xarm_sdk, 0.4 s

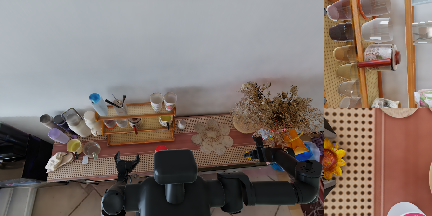R 230 -586 254, 17 1 -99, 6 -100 0, 64. L 250 237 409, 95 -12 -29, -13 -99 -2, 107. Camera 6 55 1490, 44 -3 -90, -4 -100 1
right.set_servo_cartesian([229.6, -586.4, 253.6, 179.9, -9.5, 3.2])
right.set_gripper_position(513)
left.set_servo_cartesian([250.0, 236.5, 408.9, -175.9, -73.3, -11.3])
left.set_gripper_position(850)

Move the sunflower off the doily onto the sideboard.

right.set_servo_cartesian([231.9, -584.9, 240.9, 180.1, -9.8, 3.3])
right.set_gripper_position(347)
